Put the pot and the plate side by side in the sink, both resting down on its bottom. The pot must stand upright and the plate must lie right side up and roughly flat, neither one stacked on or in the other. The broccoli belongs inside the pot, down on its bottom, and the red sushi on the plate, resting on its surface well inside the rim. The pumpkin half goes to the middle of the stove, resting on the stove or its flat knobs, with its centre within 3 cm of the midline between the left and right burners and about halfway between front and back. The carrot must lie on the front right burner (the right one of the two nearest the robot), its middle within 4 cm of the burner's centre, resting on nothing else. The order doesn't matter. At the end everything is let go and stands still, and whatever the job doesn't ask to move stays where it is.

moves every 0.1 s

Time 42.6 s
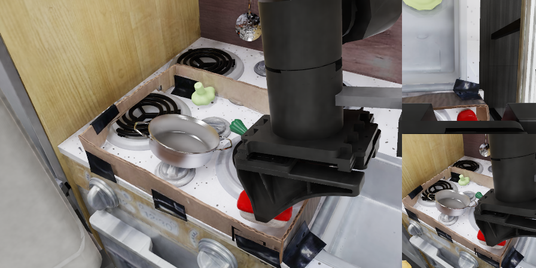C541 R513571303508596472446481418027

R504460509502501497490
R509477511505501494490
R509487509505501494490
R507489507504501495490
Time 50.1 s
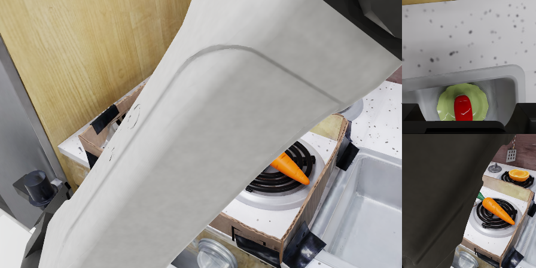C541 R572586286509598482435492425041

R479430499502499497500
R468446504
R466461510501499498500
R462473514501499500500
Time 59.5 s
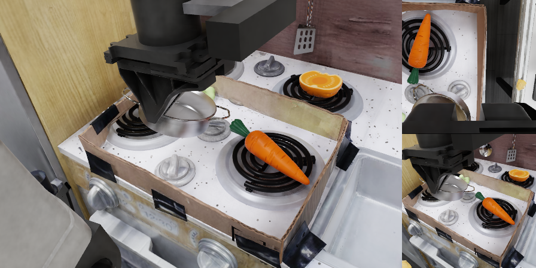C541 R484559325503599488443492418003

R502491504503500499497
R501494504
R500497501
hold
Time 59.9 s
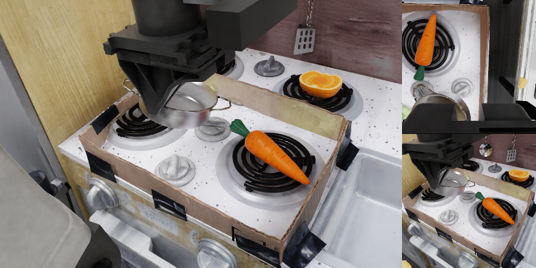C541 R484556326504599490443494418003

hold
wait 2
R509498496501501499497
R519497491501501498497
R531496487501502496497
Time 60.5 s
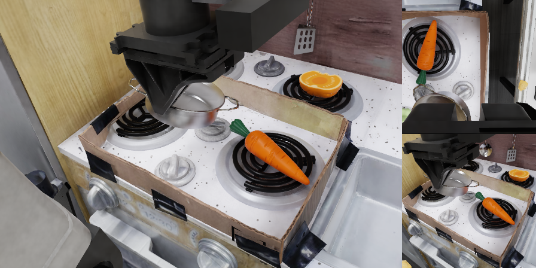C541 R488556324504600492441496420003

R538497485501501496497
R532498487501499496497
R534499487500498495497
R537501487500497495497
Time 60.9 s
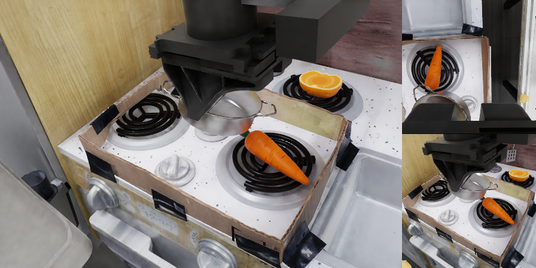C541 R498554319506600493438498421003

R544502485500498494497
R532503488498497496497
R531504486498497497497
R535505485498498497497
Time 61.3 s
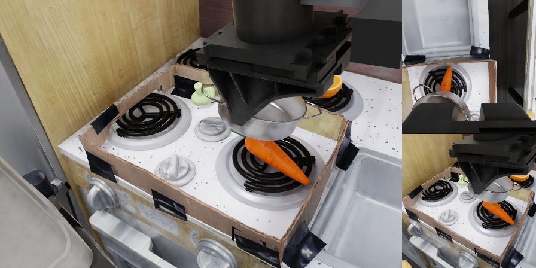C541 R508554315510599495437502422003

R543505482499500496497
R530505487498498497497
R530505485498498497497
R534504484499498497497
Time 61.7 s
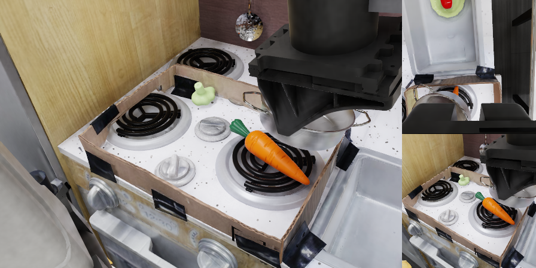C541 R517554311513599495437505423003

R542504481499500496497
R529504486499499497497
R527511486
R531516484499499499497
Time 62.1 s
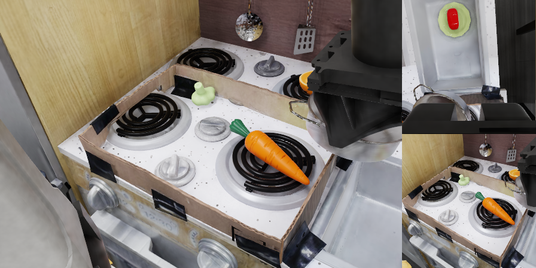C541 R528554306518598496436509424004

R535520482
R526529483499500502497
R519537486
R511544486499500504497
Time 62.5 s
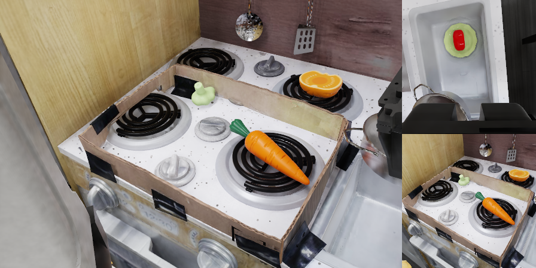C541 R541560301524597496435513425004

R502554489498500505497
R500558492499501503497
R500557496500501501497
R495543494500501503497
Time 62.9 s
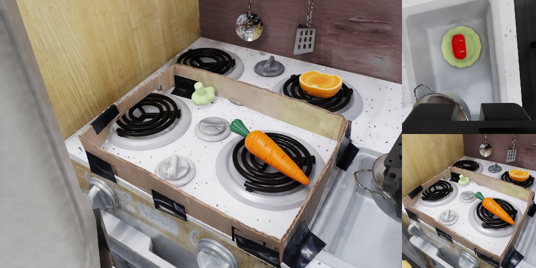C541 R545574300527596497435516426004

R492542496499501504497
R493541498500501503497
R492542498500501503497
R487540498499502505497
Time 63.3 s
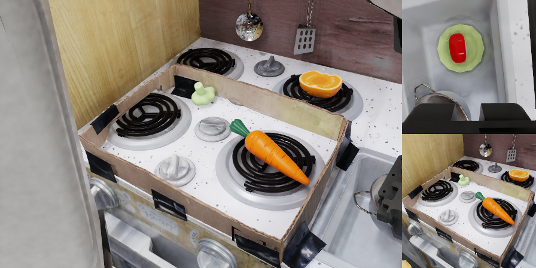C541 R547583300530595498436518426004

R489534499499502504497
R492529499499502504497
R492526498500502504497
R492525499500502503497
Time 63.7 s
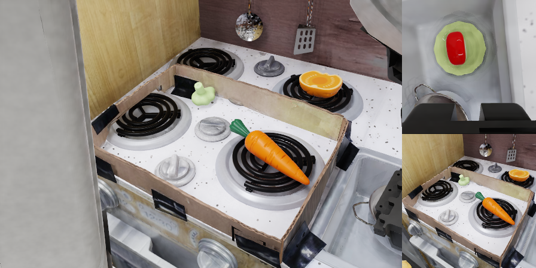C541 R548588300532595498436520426003

R491523498499502504497
R491522499499502504497
R493520500500502503497
R495519501
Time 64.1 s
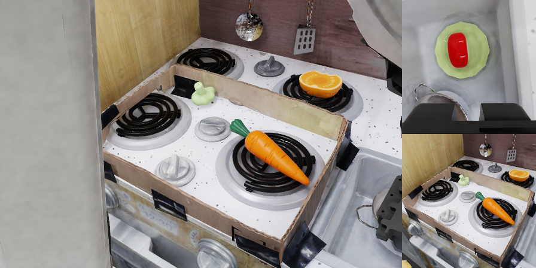C541 R550590301533594498436521426003

R491518500500502503497
R489517499499502504497
R489515499499502504497
R489515499499502504497
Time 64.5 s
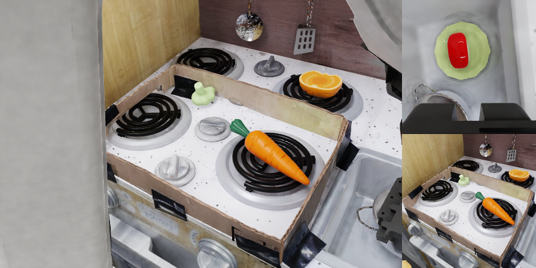C541 R550590301533594498436521426003

R489515500500502504497
R489515500500502504497
R490512500500501503497
R493507499
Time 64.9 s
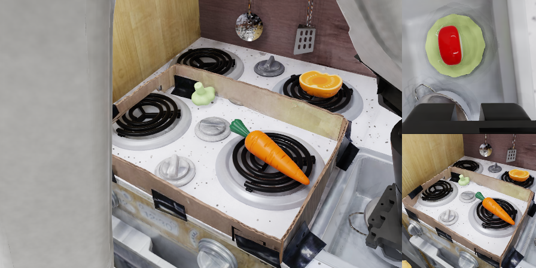C541 R548593301531595498434519427003

R498503499
hold
hold
hold
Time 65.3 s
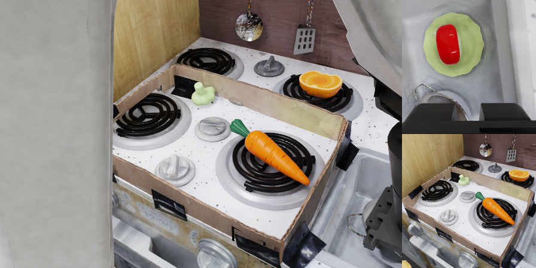C541 R547594301530595498434519427003

hold
R501498500500500500527
R503496501500500499527
R504494501500500499522
R505493501
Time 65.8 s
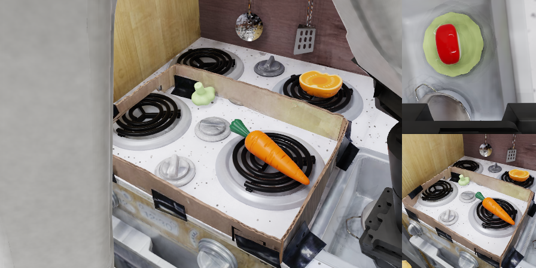C541 R547594301530595498434519427031

R508485502501500497500
R512477504501500495500
R515464504502500494500
R519450506502499491500
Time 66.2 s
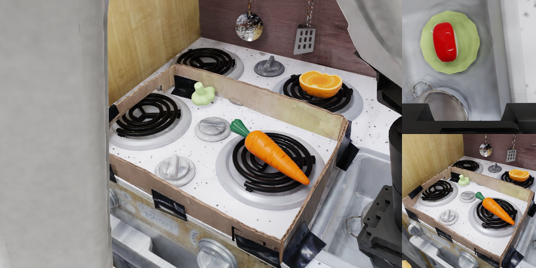C541 R546593300528596497434517427030

R520434510503498489500
R517426512503498490500
R503427521503497491500
R493430529503497492500
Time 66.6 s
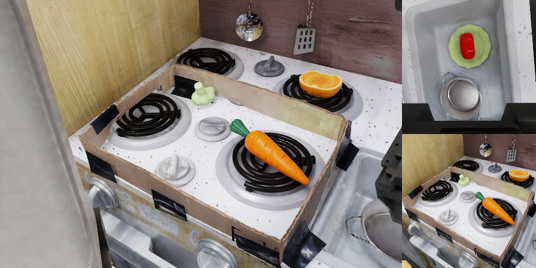C541 R546573305532595500437521425030

R482447532503498495500
R481462531502500496500
R479472527501501497500
R486478518501502497500
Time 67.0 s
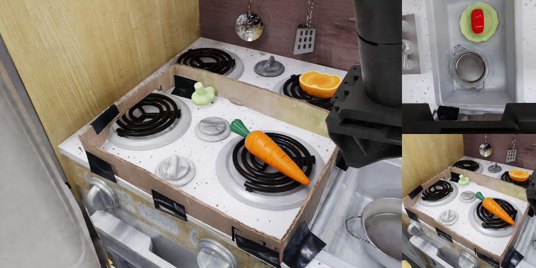C541 R536565315529596502440520422030

R486481518501503496500
R482485520500503496500
R474488524500502498500
R482489517500502498500
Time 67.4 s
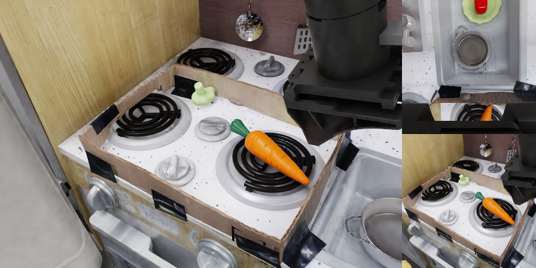C541 R529564322528596501441518421030

R485489519501503497500
R486487525502503495500
R482486533503502495500
R491486524503503495500
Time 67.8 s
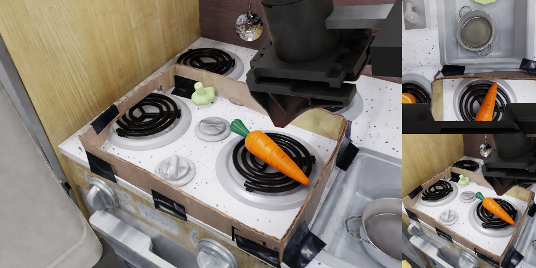C541 R521564330528596502443519420030

R491486524503503496500
R487488527502503496500
R480490533501502497500
R488491524501502497500
